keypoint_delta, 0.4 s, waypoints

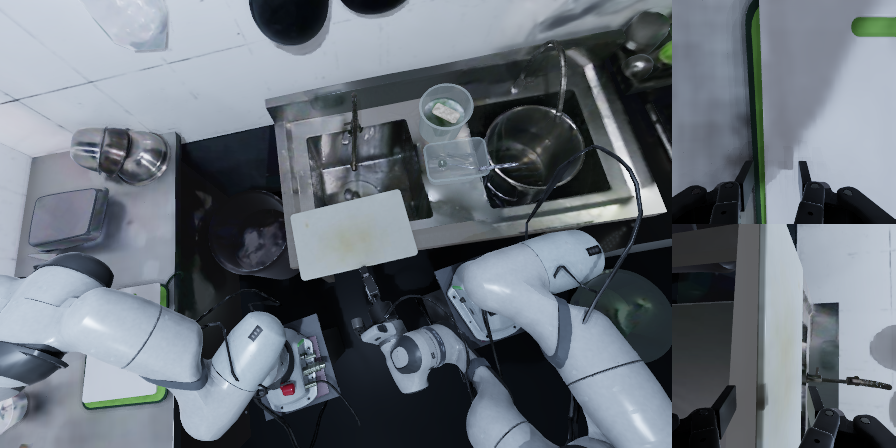R -36 1030 123, -37 24 90, -5 -97 23, 62. L -921 983 -87, 11 99 1, 99 -11 11, 41. Camera 1024, -12 96 27, 99 12 0

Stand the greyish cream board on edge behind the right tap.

R491511544501504498501495500 L501500500504499500495500499
